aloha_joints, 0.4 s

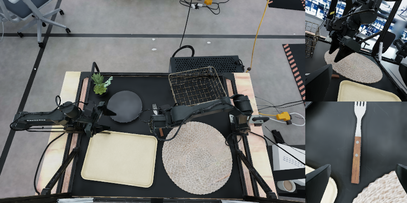R joints 7 114 90 -56 16 78, 1 -41 93, 25 20 -95, 31 -94 -12, 80. L joints 4 2 1 3 12 -22, -23 216 198, -15 -99 3, -91 15 37, 80. Camera -297 11 1014, 42 1 -91, 1 -100 -1
[0.062, 0.040, 0.024, 0.049, 0.209, -0.382, 1.00, 0.115, 1.982, 1.569, -0.979, 0.276, 1.357, 1.00]

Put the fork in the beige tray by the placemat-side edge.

[0.062, 0.040, 0.024, 0.049, 0.209, -0.382, 1.00, 0.155, 2.188, 1.751, -1.121, 0.337, 1.498, 1.00]
